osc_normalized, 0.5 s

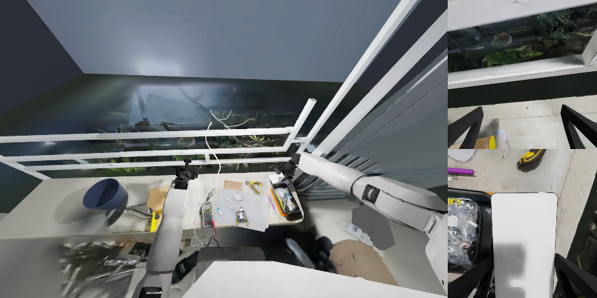R 586 -354 81, -11 27 -96, 96 29 -2, 68. L 589 290 182, 78 8 -62, -2 -99 -15, 89. Base. Camera 161 61 918, 63 0 -77, 0 -100 1

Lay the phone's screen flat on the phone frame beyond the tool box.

[0.032, -0.004, -0.002, 0.004, -0.008, 0.032, -0.44, 0.000, 0.000, 0.000, 0.000, 0.000, 0.000, -0.98, 0.000, 0.000, 0.000]
